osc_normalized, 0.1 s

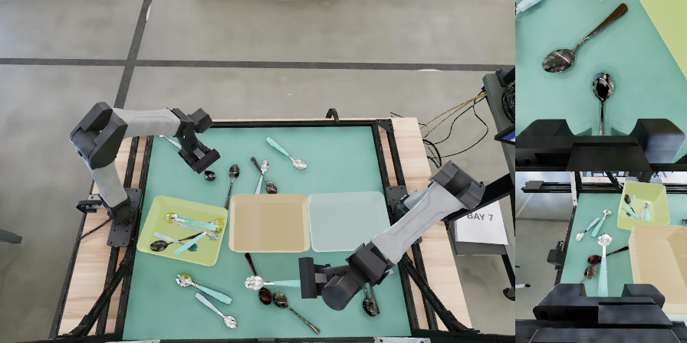R -223 -117 101, -1 66 -75, 100 2 0, 17. L 222 249 22, -14 -16 -98, -66 75 -3, 37. Camera -297 19 1019, 42 0 -91, -1 -100 -1

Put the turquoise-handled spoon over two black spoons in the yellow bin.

[0.045, 0.063, 0.013, -0.002, 0.002, -0.018, 0.99, 0.000, 0.003, -0.001, 0.000, 0.000, 0.000, 0.01]
